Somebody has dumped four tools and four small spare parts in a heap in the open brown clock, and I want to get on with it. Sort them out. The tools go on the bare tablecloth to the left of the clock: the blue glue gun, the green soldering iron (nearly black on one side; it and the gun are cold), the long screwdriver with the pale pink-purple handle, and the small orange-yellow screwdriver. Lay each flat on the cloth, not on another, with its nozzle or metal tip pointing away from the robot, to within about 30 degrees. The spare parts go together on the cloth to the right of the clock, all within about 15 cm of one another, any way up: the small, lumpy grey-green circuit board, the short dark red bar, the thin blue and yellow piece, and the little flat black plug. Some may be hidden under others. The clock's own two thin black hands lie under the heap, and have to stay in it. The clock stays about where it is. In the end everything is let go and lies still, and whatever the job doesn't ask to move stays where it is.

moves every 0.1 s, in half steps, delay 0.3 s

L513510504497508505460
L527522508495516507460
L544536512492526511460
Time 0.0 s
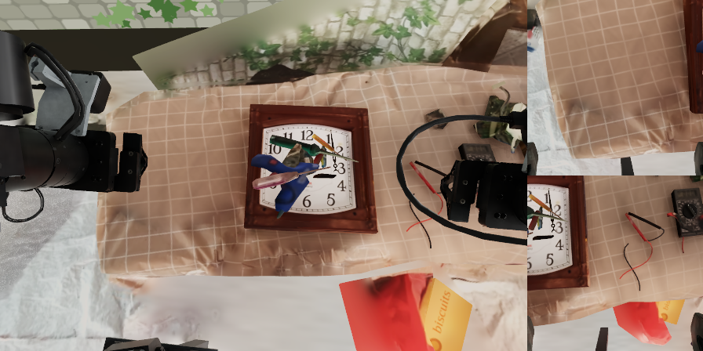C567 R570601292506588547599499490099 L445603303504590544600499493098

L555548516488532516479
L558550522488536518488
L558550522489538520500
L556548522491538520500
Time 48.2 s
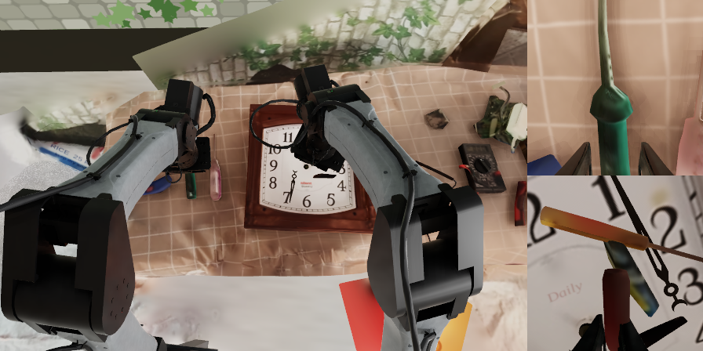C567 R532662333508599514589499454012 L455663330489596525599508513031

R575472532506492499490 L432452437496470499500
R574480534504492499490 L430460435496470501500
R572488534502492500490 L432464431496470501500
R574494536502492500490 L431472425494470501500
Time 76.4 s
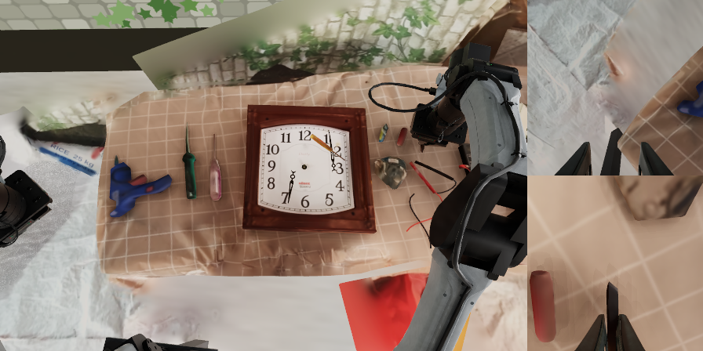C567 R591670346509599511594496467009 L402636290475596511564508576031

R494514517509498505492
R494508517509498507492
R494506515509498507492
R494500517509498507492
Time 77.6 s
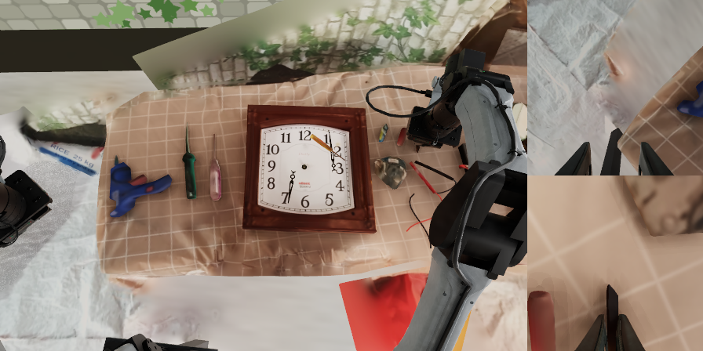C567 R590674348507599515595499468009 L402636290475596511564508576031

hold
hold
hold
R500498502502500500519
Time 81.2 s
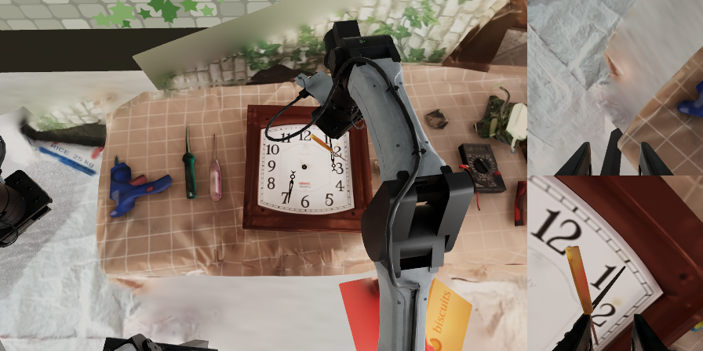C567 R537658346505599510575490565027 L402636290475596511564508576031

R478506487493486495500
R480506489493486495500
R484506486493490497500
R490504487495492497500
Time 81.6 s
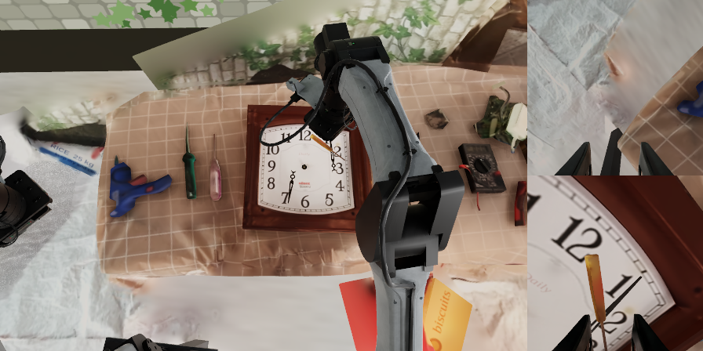C567 R534659346505599509572490569027 L402636290475596511564508576031

R494504487495494497500
R494504487495494497500
R494504487495496497500
R494504487495496497500
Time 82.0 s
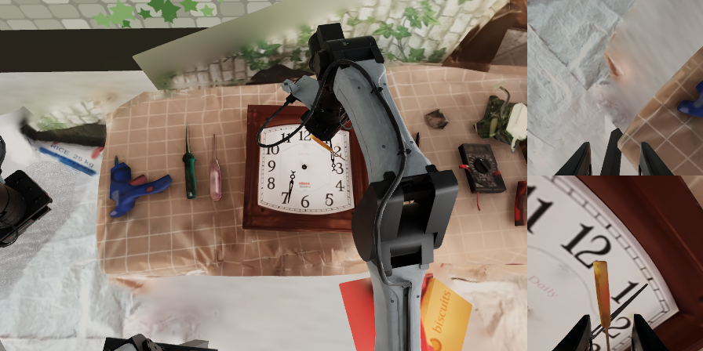C567 R533659346505600509570490571027 L402636290475596511564508576031

R494502489495496497500
R497500490
R499498494
R501498496
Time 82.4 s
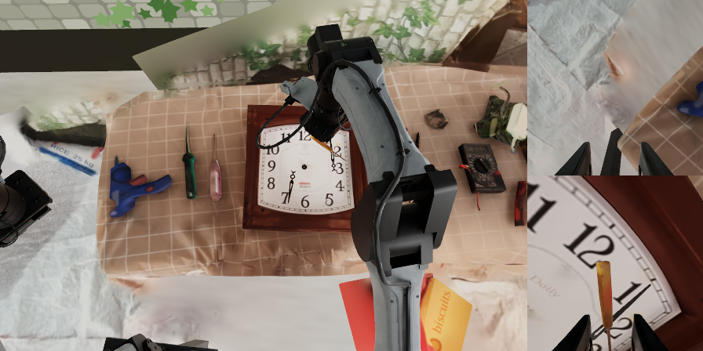C567 R532660345506600508569491572027 L402636290475596511564508576031

hold
hold
hold
R499512504
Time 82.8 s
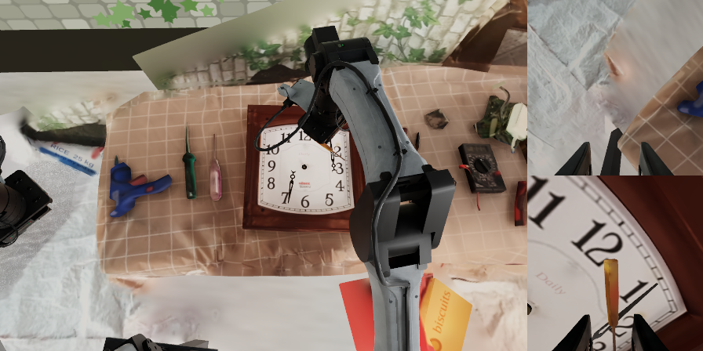C567 R532660344506600507568491572027 L402636290475596511564508576031

R497522507
R497528508
R497530510
R498530512
R498532512
R498530512
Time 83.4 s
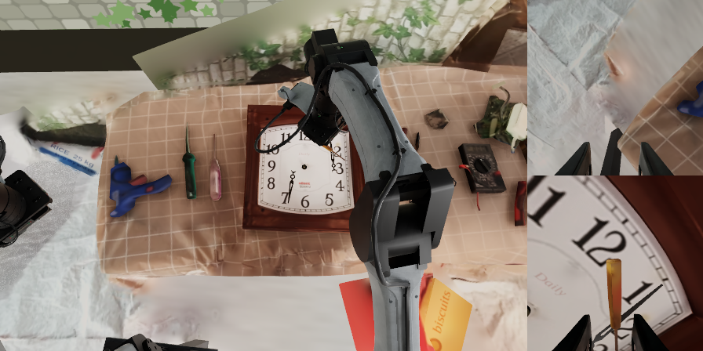C567 R532662344507600505568492573027 L402636290475596511564508576031

R498528514
R498528514
R498524514
R498520512
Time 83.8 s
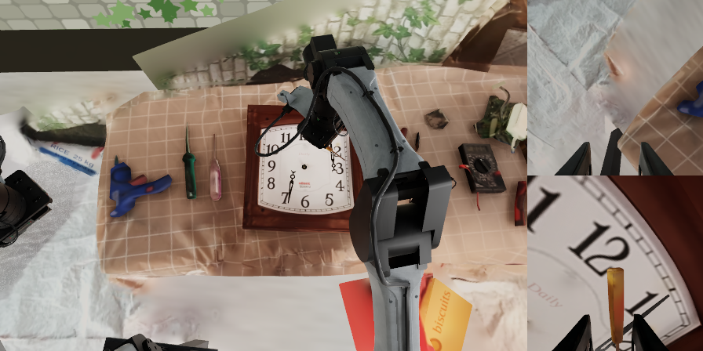C567 R532665344507600505568492573027 L402636290475596511564508576031

R499518510
R499516508
R499518506
R499518506
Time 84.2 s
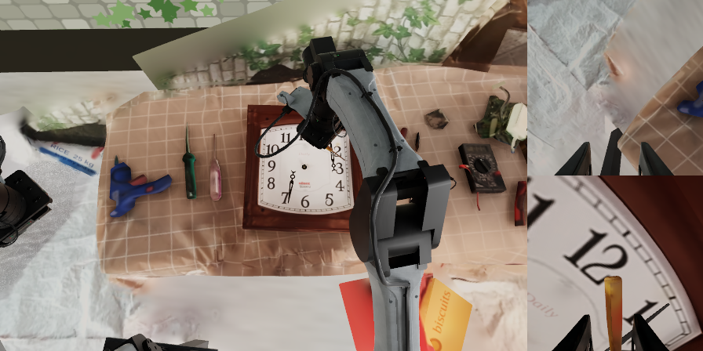C567 R532666345506600507568491572027 L402636290475596511564508576031

R499516504
R501510504
hold
hold
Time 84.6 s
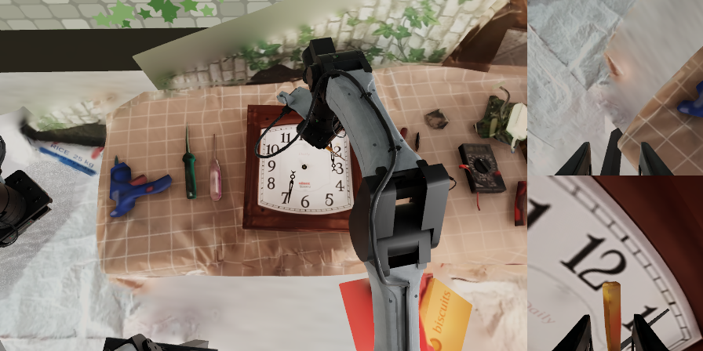C567 R532668345506600507568491572027 L402636290475596511564508576031

hold
R500498502500500500474
R500498500500500500474
R500498502500500500491
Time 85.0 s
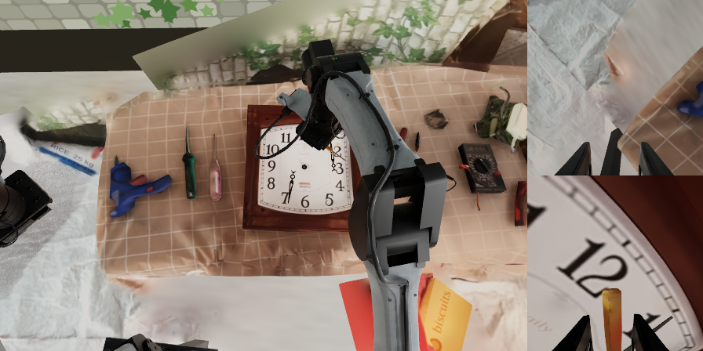C567 R532668345506600506568491572019 L402636290475596511564508576031

R500498502500500500495
R500496502500500500495
R500498500500500500495
hold
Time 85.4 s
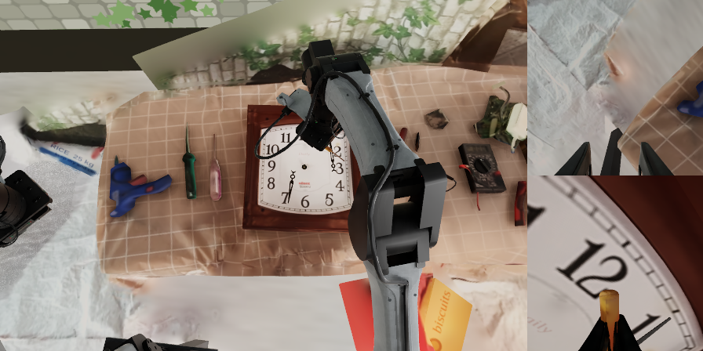C567 R532669345506600507568491572007 L402636290475596511564508576031

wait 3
R500484498
R500470498
R488450490500496500495
R477440479500492500495
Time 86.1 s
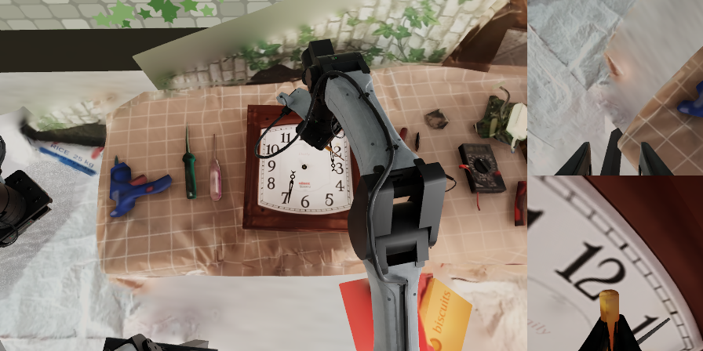C567 R532668346506600507568491572007 L402636290475596511564508576031

R456452462496476501495
R439454452496462501495
R430456449500452500495
R430456445500448502495
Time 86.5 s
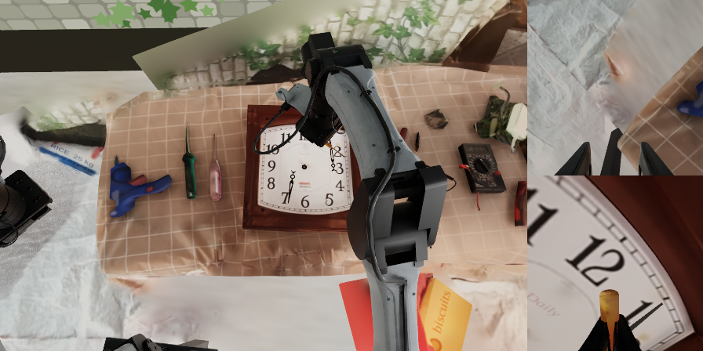C567 R528664343507600505564492576007 L402636290475596511564508576031

R430460451503446504495
R432464459505446505495
R430468460505446507495
R427470458505446507495
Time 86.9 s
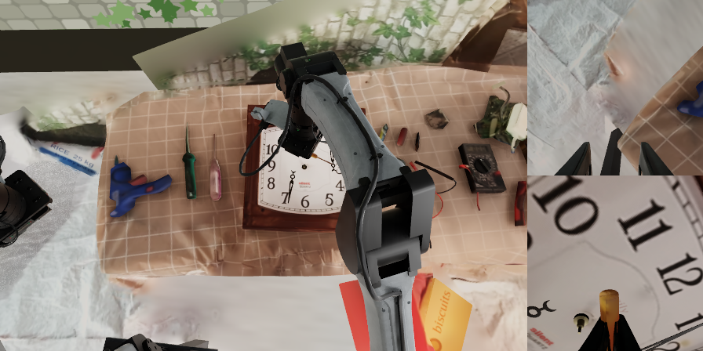C567 R519663335507600502545495589007 L402636290475596511564508576031

R423468458505446509495
R423468458505446509495
R425468456505446509495
R427470454505446509495
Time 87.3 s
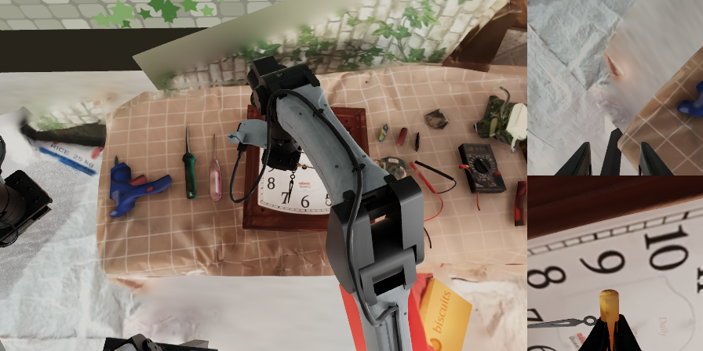C567 R509663328507600501519497598007 L402636290475596511564508576031

R427470454505446509495
R425470454503446510495
R425470454504444512495
R426470452503444510495
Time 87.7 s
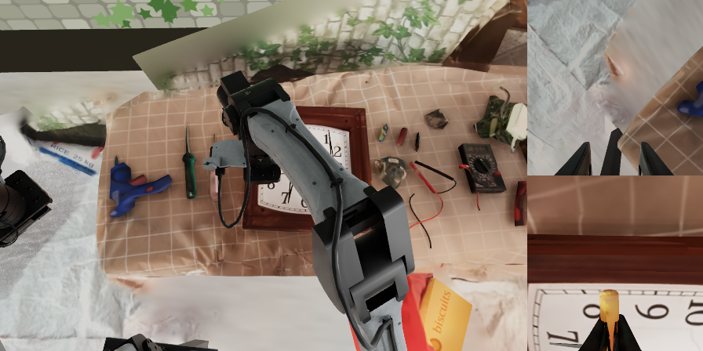C567 R497662321505600502492498600007 L402636290475596511564508576031

R428470452503446510495
R428470452503446510495
R428470450504446512495
R428470450504446512495
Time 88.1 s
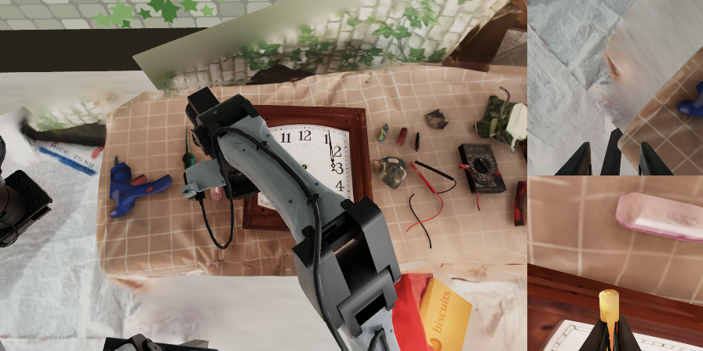C567 R486662314503600502465499594007 L402636290475596511564508576031

R428470450504446512495
R428470450501446510495
R426470452502446512495
R424470452502446512495
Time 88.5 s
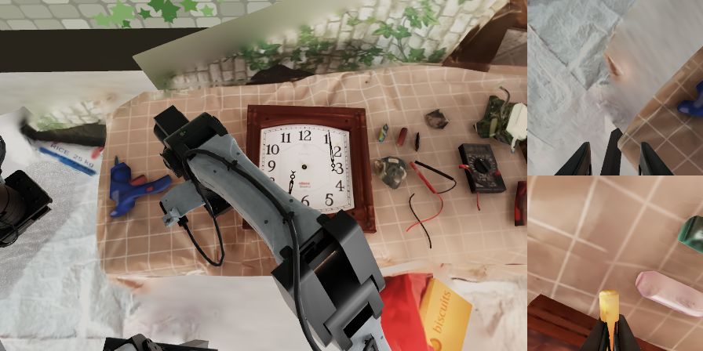C567 R475662307501600502441499581007 L402636290475596511564508576031

R430482447499444508495
R432490445499444504495
R433500443496444503495
R437504442496446501495
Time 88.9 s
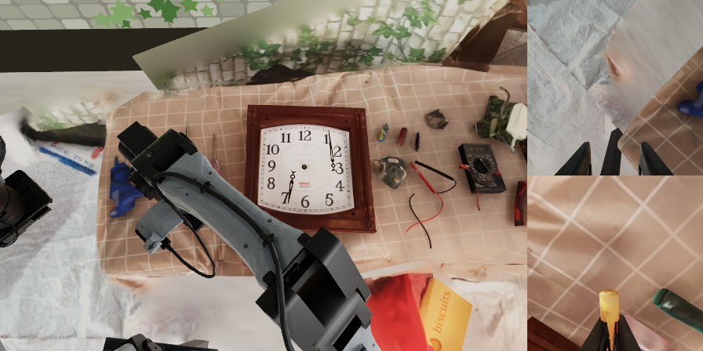C567 R463659300495600505421493561007 L402636290475596511564508576031

R439510442496446501495
R441516444498446500495
R453532452498448500495
R466540462498454500495
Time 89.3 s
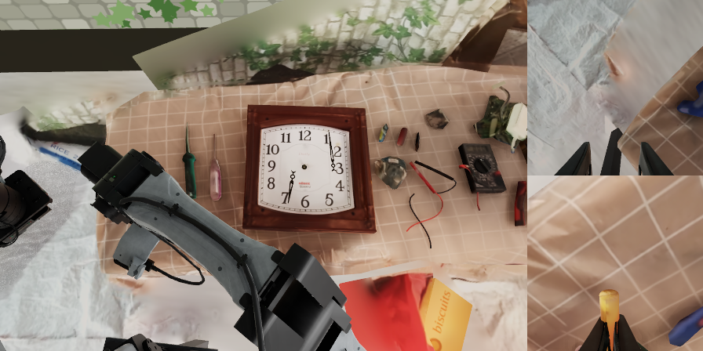C567 R451659292493600504406492534007 L402636290475596511564508576031

R475540477498462502495
R484542488496474503495
R491542491496484503495
R492538489496492503495
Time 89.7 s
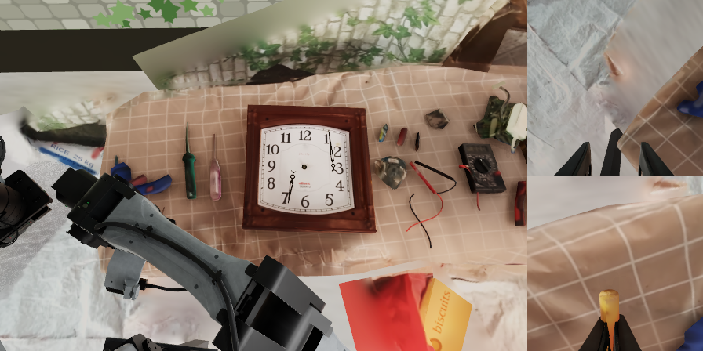C567 R446664287492600503401492515007 L402636290475596511564508576031

R494534489496496503495
R493526491
R493524491
R495526491
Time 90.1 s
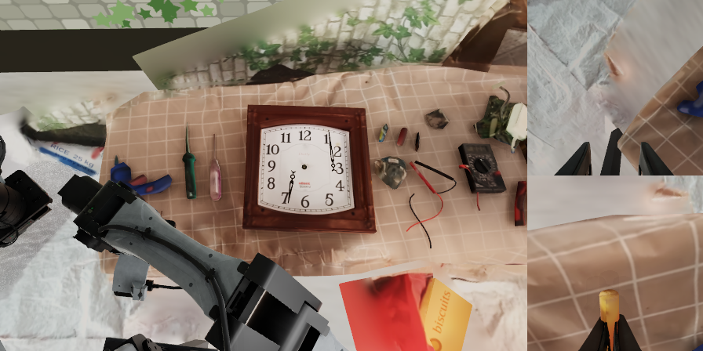C567 R445669287492600503401492509007 L402636290475596511564508576031

R496526488
R496522488
R496516488
R496512488
